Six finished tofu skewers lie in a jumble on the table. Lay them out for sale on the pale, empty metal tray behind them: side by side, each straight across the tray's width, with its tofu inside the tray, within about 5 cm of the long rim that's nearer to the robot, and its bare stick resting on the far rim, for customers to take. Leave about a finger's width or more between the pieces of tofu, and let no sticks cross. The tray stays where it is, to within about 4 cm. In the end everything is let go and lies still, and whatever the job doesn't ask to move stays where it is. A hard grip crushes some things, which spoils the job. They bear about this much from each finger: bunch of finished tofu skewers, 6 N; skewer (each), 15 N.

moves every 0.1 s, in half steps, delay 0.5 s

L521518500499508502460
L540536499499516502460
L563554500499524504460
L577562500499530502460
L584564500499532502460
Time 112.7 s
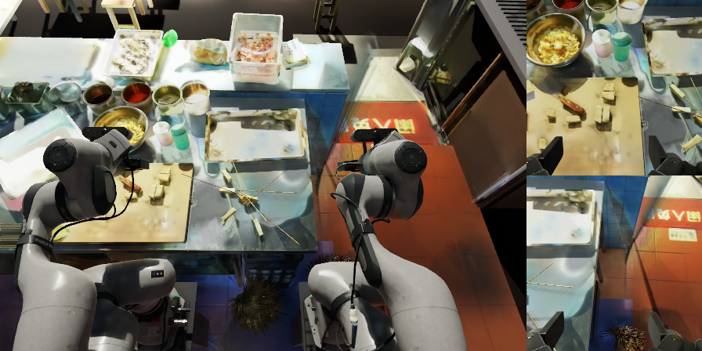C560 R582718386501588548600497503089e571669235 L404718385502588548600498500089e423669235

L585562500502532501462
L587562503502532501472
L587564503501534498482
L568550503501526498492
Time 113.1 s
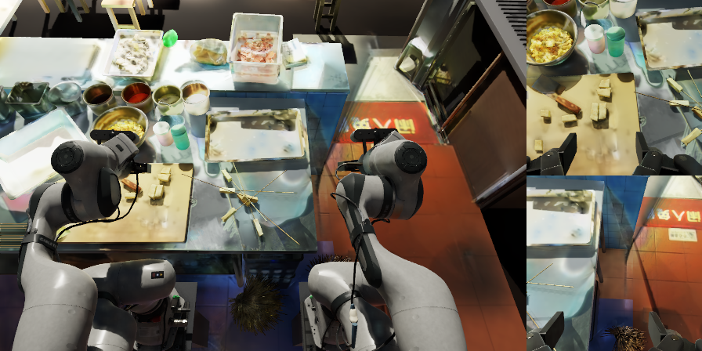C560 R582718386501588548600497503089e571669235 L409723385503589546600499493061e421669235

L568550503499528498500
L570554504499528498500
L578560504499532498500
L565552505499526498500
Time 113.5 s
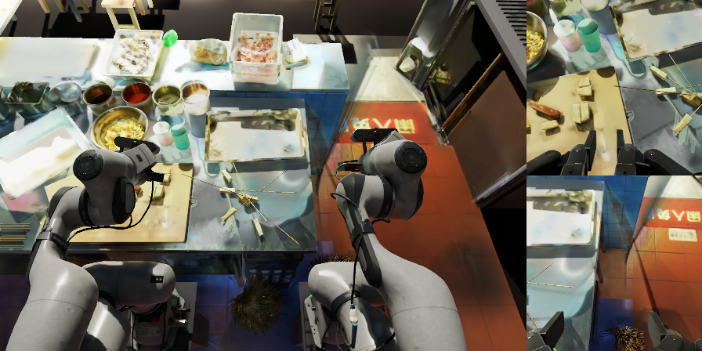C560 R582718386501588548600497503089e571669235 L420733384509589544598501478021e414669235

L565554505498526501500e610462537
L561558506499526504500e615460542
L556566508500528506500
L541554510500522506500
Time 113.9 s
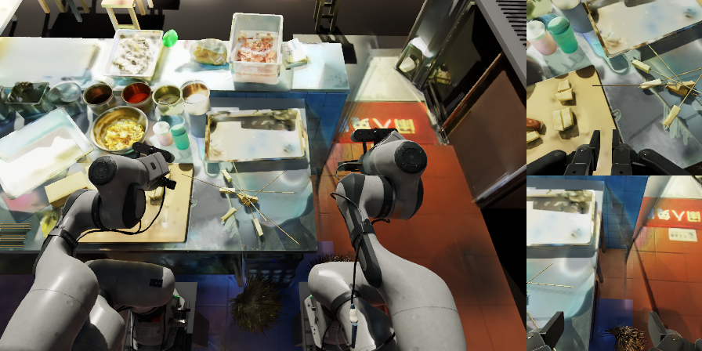C560 R582718386501588548600497503089e571669235 L429741384515589542594500465017e410666238

L552556509499524502500
L563560506498526501500
L579566502498532499500e482432603
L568556502498526499500e490442591
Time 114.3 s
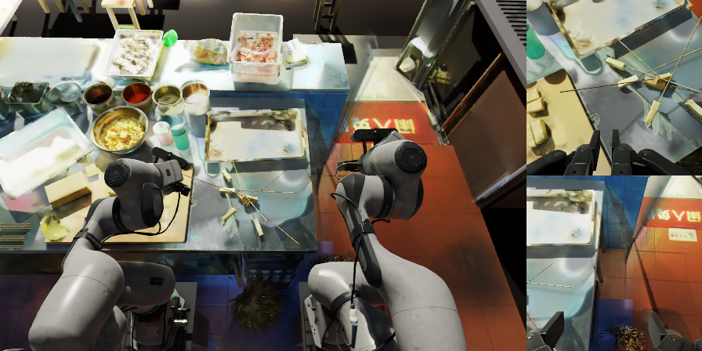C560 R582718386501588548600497503089e571669235 L441749383522590538588499452017e418661243

L566560503498524501500
L569562508498524501500
L577568508498528501500
L568558510496522499500
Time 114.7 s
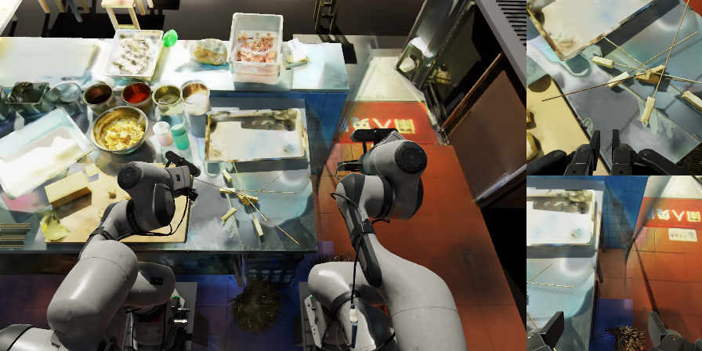C560 R582718386501588548600497503089e571669235 L447756383525590535581501442017e420655250

L564566511496520499500
L563572512496518499500
L565580513498518499500
L553570512498514501500
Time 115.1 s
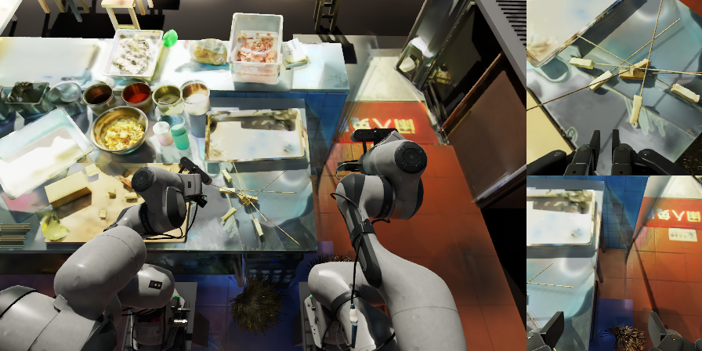C560 R582718386501588548600497503089e571669235 L455765382528591532573501432017e418648262

L546572514498512501500
L539568516498510501500
L537564517499508502500
L532558518499506502500
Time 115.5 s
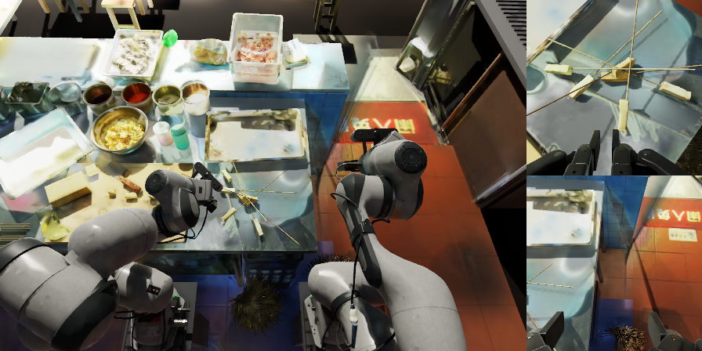C560 R582718386501588548600497503089e571669235 L464773381531591528566501425017e418642279

L528548519
L522540517501504502500
L518532516
L516526515
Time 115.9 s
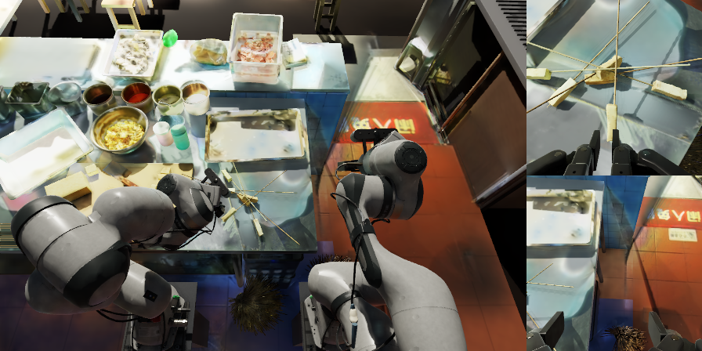C560 R582718386501588548600497503089e571669235 L470783381533591525561499421017e422640296

L514522515501502502500
L515522513
L513520512
L513518512502502501500
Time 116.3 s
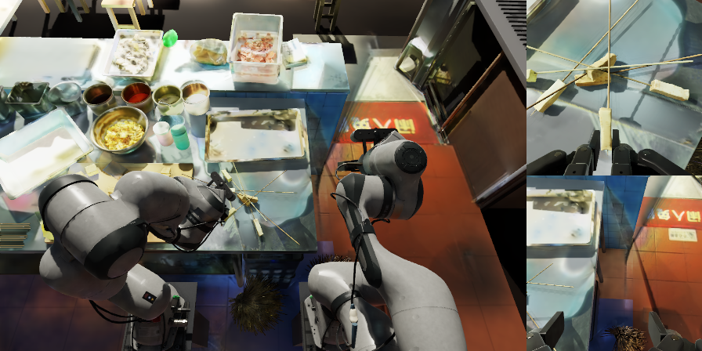C560 R582718386501588548600497503089e571669235 L473790381534591523559499419017e428641307

L509514511
L507508511
L505504512
L505502512
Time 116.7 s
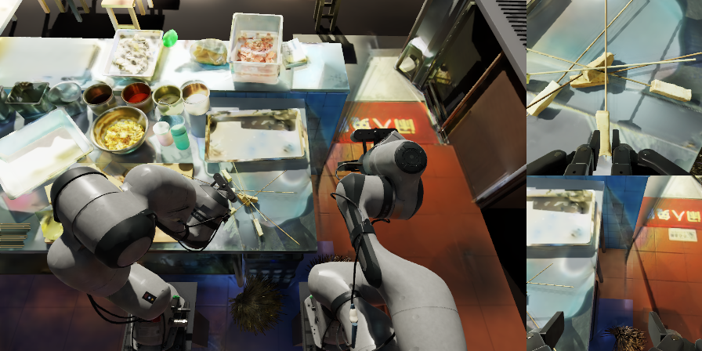C560 R582718386501588548600497503089e571669235 L475793381534592522557499418017e430643312

L505500512
L503500509
L504500507
L503500505
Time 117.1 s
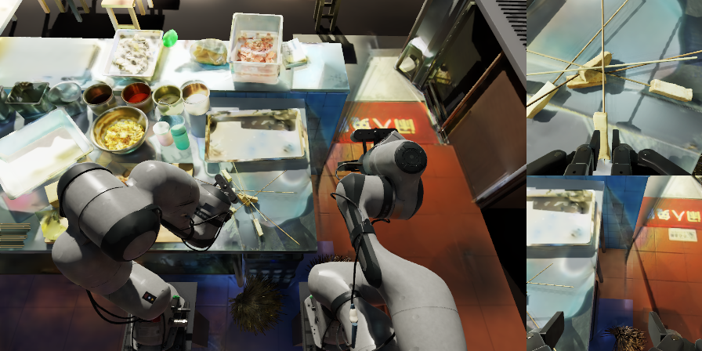C560 R582718386501588548600497503089e571669235 L475795381534592522556499417017e432643314

hold
hold
hold
hold
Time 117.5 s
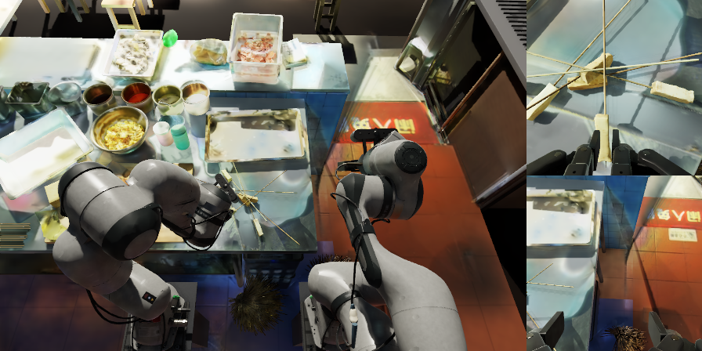C560 R582718386501588548600497503089e571669235 L476795382534591522557499418017e432643315

hold
L512504510
L523508519
L537516530
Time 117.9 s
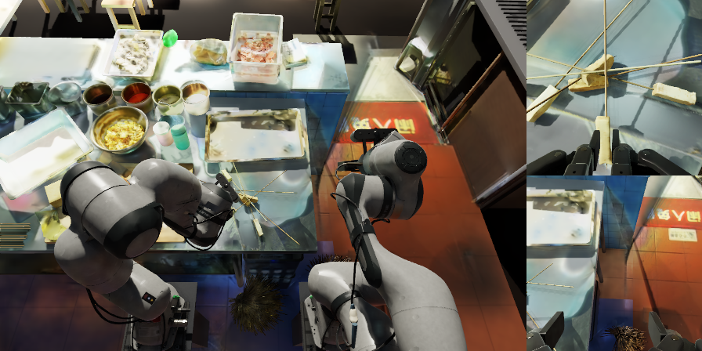C560 R582718386501588548600497503089e571669235 L476795383534591523557500418017e433644316

L546522536
L535522529
L530530526
L525534520
L522530517
L516530515
L511528512
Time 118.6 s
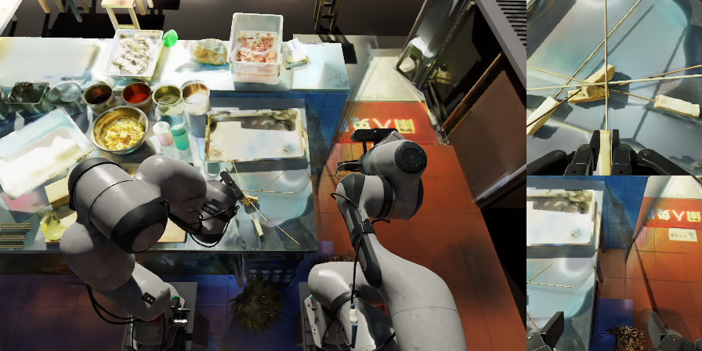C560 R582718386501588548600497503089e571669235 L481796386534591523557500418017e435645319

L505526510
L506522508
L504520507
L505520506
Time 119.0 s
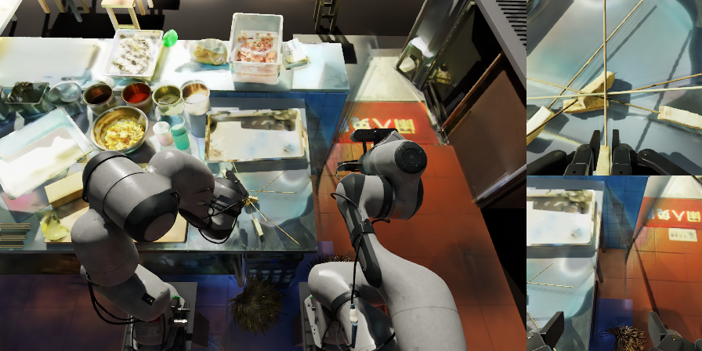C560 R582718386501588548600497503089e571669235 L484800389534591523557499418017e438648325

L505518506
L507512504
L507506504
L507502504
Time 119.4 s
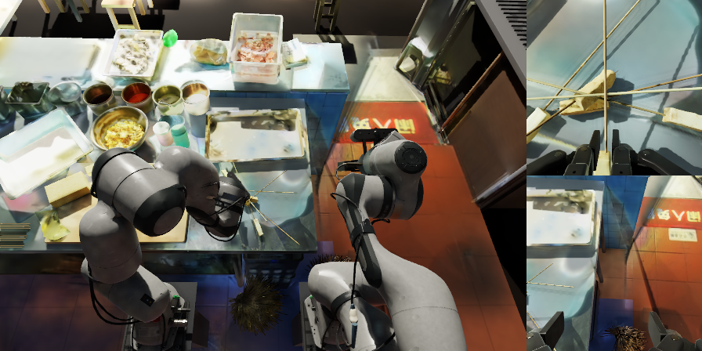C560 R582718386501588548600497503089e571669235 L485804389533592523557499418017e441651329

L507500504
L508498502
L508498502
L506498502
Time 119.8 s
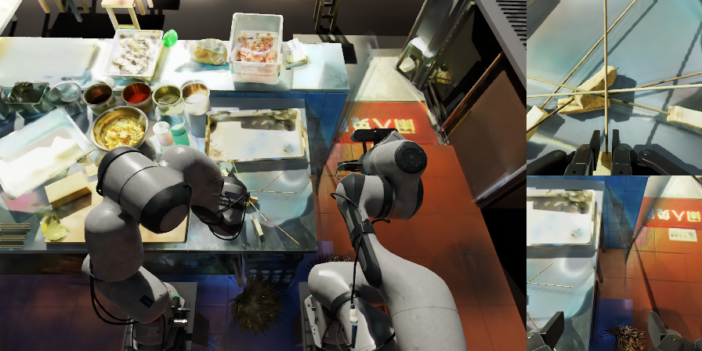C560 R582718386501588548600497503089e571669235 L485806390532592523557500418017e443652331

L504498501
hold
hold
L502500499501500498490
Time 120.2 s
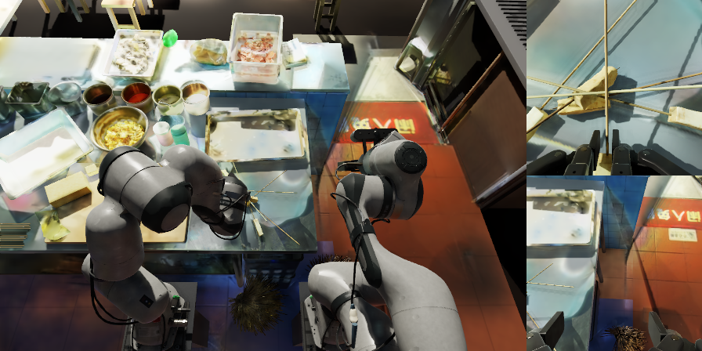C560 R582718386501588548600497503089e571669235 L485807390532592523557500418017e443652331

L501500498500500500490
L501500498500500500493
hold
hold
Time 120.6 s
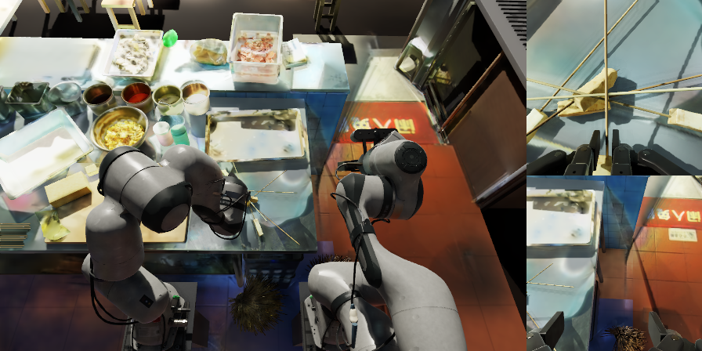C560 R582718386501588548600497503089e571669235 L485806390533592523557500418017e443652331

hold
hold
hold
hold
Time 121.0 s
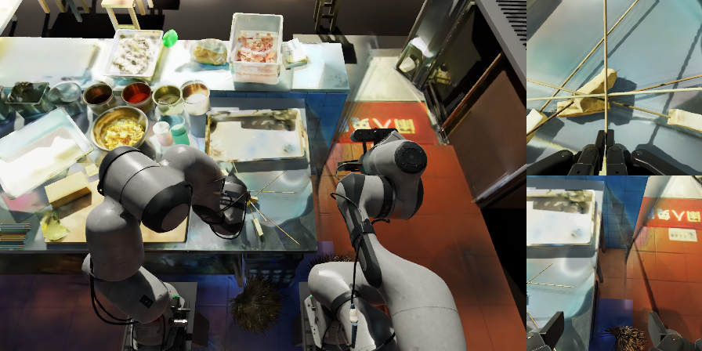C560 R582718386501588548600497503089e571669235 L486806390533591523557500418007e443652331

hold
hold
hold
hold
hold
L500498500500500500495
L500498500500500500495
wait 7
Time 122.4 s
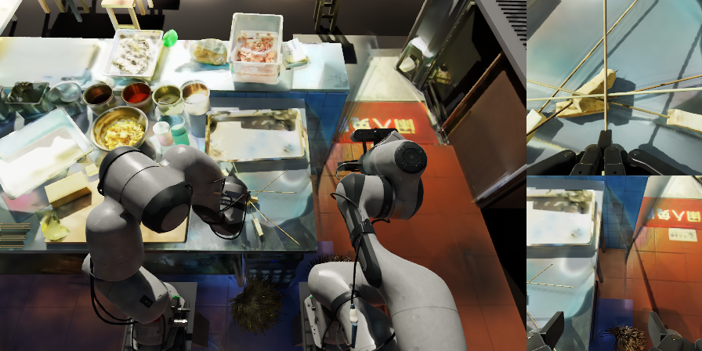C560 R582718386501588548600497503089e571669235 L486806390533591523557500418002e443652331

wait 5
L500474500
L500450500
L496420499
L487420496
L479406492
L477424485
L476404491499494502498
L478386498498492501498
L472404525495482503498e437470408
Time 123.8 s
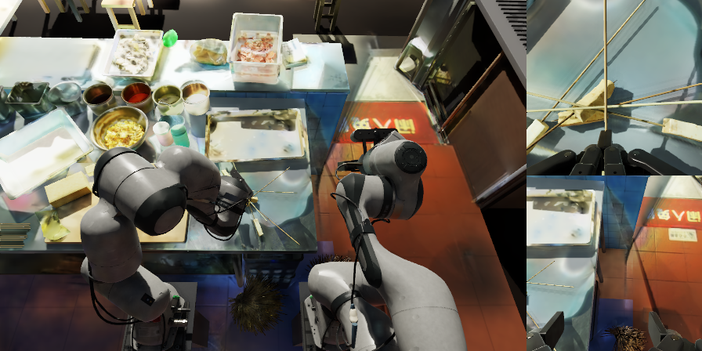C560 R582718386501588548600497503089e571669235 L488799392534591522556499417002e440649327

L462424549493474502498e452480444
L453452565491468503498
L453482576490464505498
L459502582488464505498
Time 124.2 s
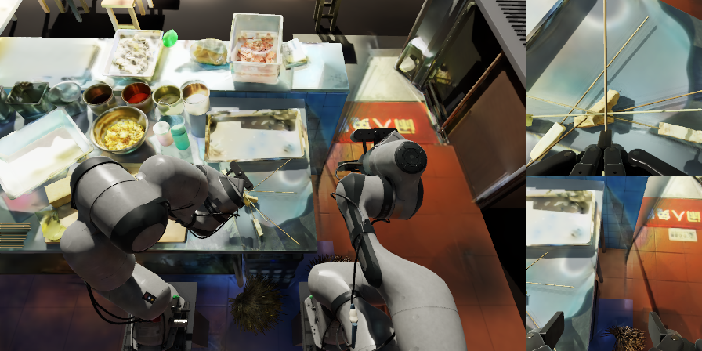C560 R582718386501588548600497503089e571669235 L488789393533591524557501418002e434645318

L469510589488464505498
L475516597486464504498
L478522604486464504498
L476524608486464504498
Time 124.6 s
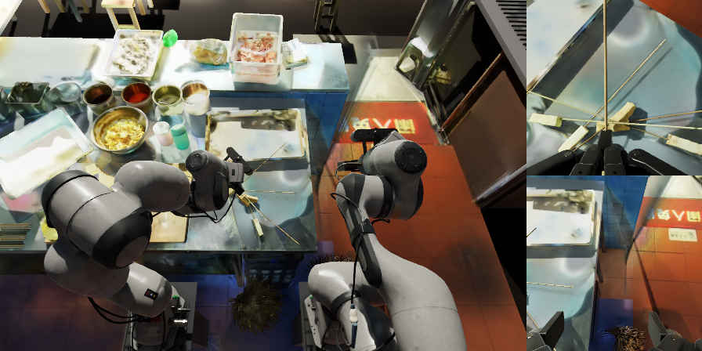C560 R582718386501588548600497503089e571669235 L485777401529592528566502425002e428642310

L476526610486464504498
L475526612486464504498
L476524610486466504498
L480524609486466504498
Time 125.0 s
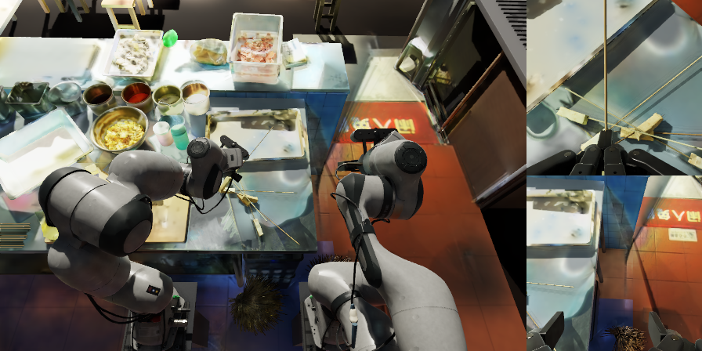C560 R582718386501588548600497503089e571669235 L480776413521593530578502438002e427643315

L480524609486466506498
L482524609488466507498
L482524611488466507498
L480524611488466505498
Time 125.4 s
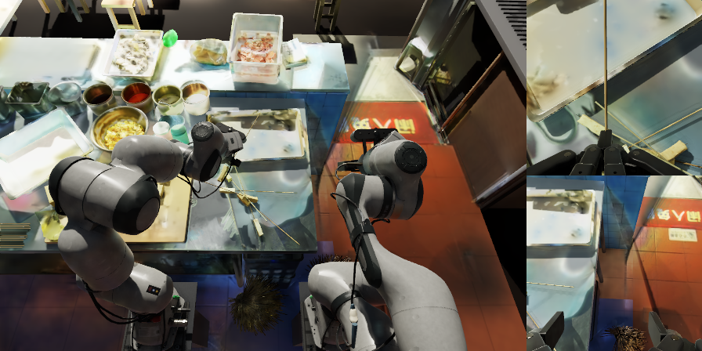C560 R582718386501588548600497503089e571669235 L476776427515594529588500453002e428646325

L478526610488466505498
L477528612488466505498
L477532612488466505498
L479534613488468505498
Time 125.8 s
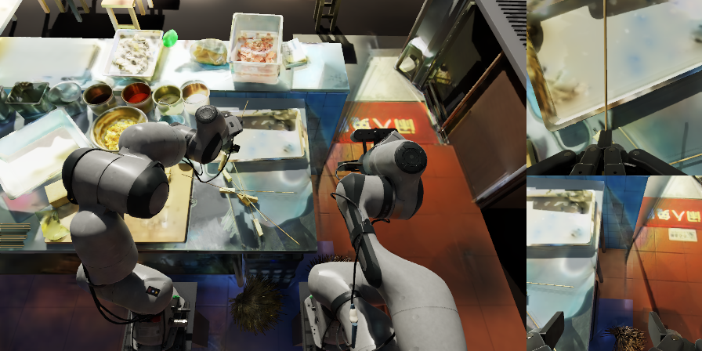C560 R582718386501588548600497503089e571669235 L472777443509596526596499472002e430651335

L482556603488472505498
L485576592489478503498e521592592
L490592583491482503498e518598589
L493576560491488502498
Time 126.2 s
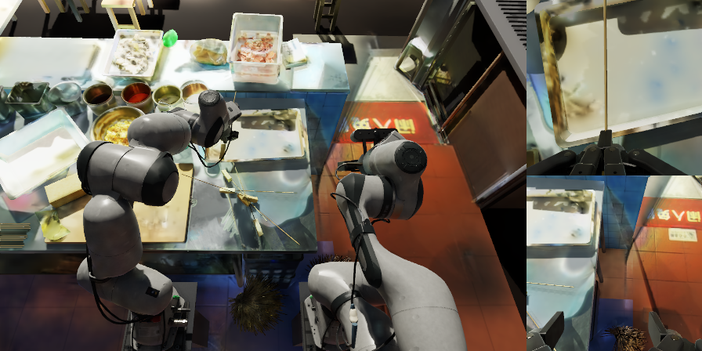C560 R582718386501588548600497503089e571669235 L469778455505597524599498487002e432656343

L493576546493492502498
L494570536496496501498
L494566527
L495560525
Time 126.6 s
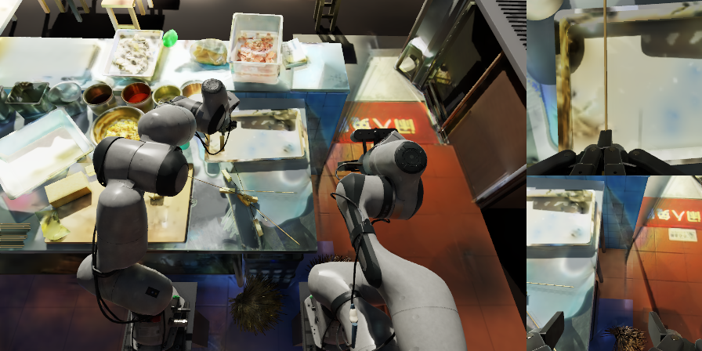C560 R582718386501588548600497503089e571669235 L466783468500598521600499501002e435664352

L495552524
L497546524
L497540524
L498538522
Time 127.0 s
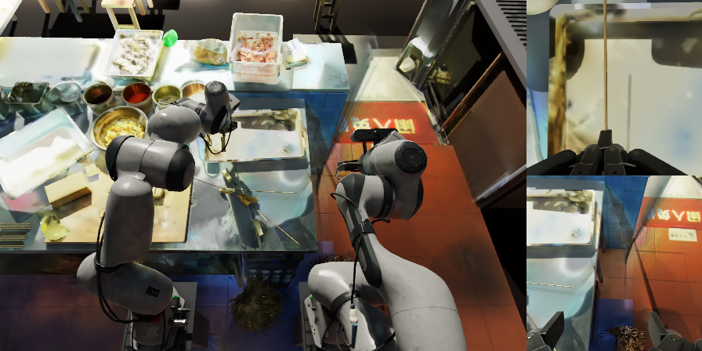C560 R582718386501588548600497503089e571669235 L466792473499598519600500506002e437673359

L498538522
L496538522
L496538522
L496532520
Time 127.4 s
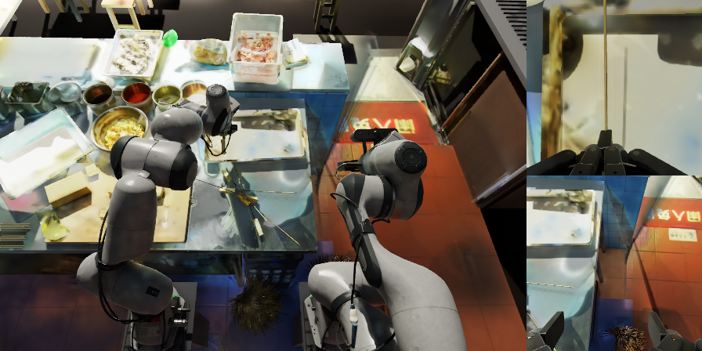C560 R582718386501588548600497503089e571669235 L465798474498598518600501506002e437676362

L499526518
L499522516
L499518516
L498518514
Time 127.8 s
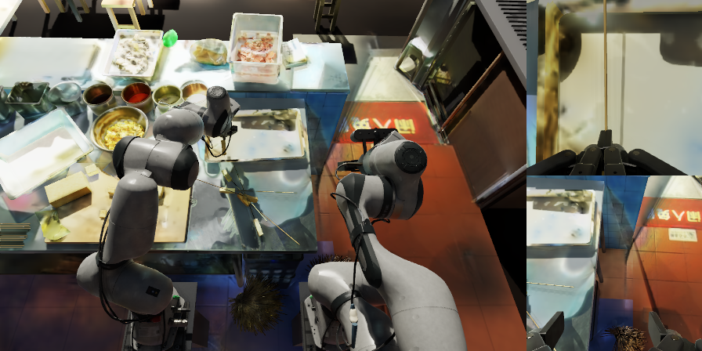C560 R582718386501588548600497503089e571669235 L465801475498598518600501506002e438679363

L498518514
L497516512
L497512510
L498506506
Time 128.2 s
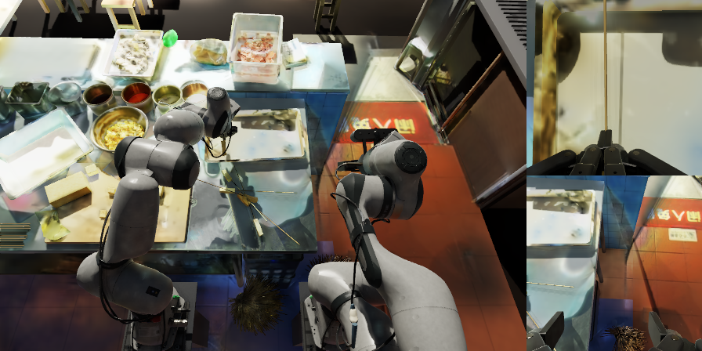C560 R582718386501588548600497503089e571669235 L465803475498598518600501506002e438680364

hold
hold
L501496498
hold
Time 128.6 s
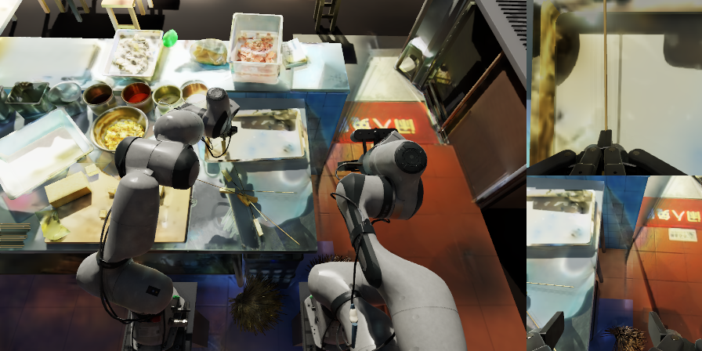C560 R582718386501588548600497503089e571669235 L465804477499598518600500507002e437681365

L499498496
L499498496
L499498496
L499498496
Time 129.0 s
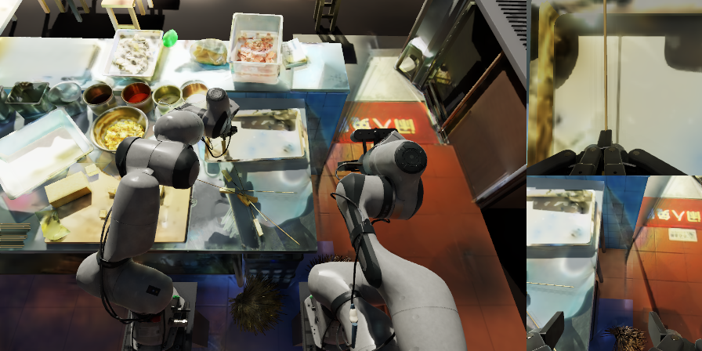C560 R582718386501588548600497503089e571669235 L465805478499598519600500506002e437683366

L499498496
L499498496
L499498496
L499498496
L499498496
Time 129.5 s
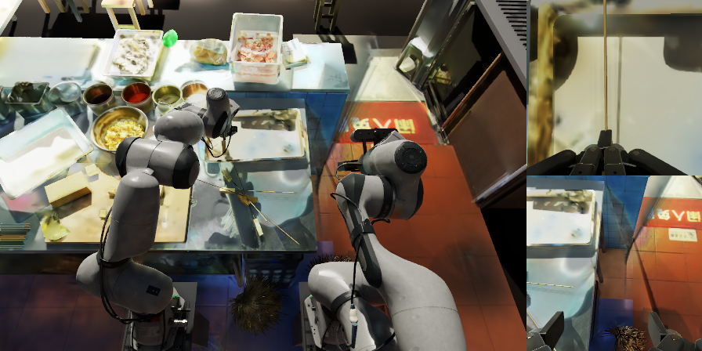C560 R582718386501588548600497503089e571669235 L465805478499598519600500506002e437683366

L499498496
L499498496
L499498496
L499498496
L498508499
L498516501
L499524504
L498530508
L499532512
L498534514
L499526516
L500520521
L501514523
L501512523
L501512523502500499515
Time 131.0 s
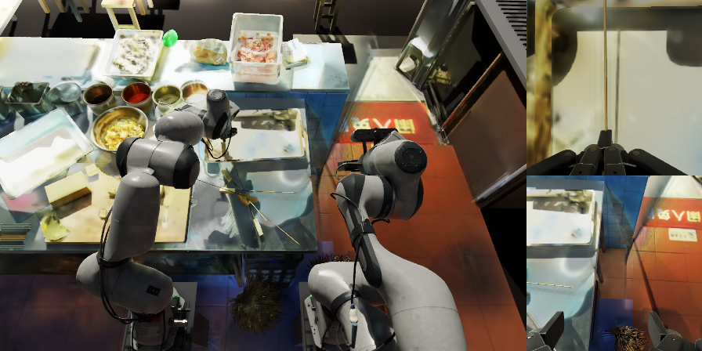C560 R582718386501588548600497503089e571669235 L465807476499598517600500506002e437683366

L501512523502500499515
L502512521502500499512
L502510515
L502508509
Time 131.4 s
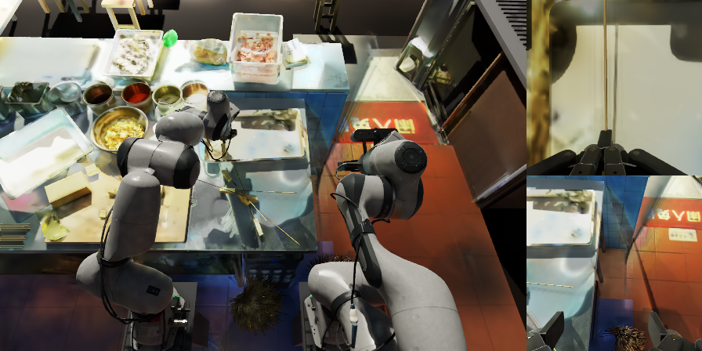C560 R582718386501588548600497503089e571669235 L464809476499599517600501506002e437684367

L501502504
hold
L501496498
L501496496
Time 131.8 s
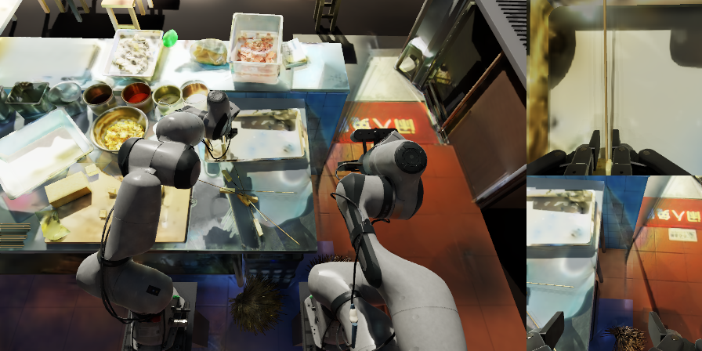C560 R582718386501588548600497503089e571669235 L464810478499598518600500505017e437685367

L502498494
L502498494
L502480494
L502462494
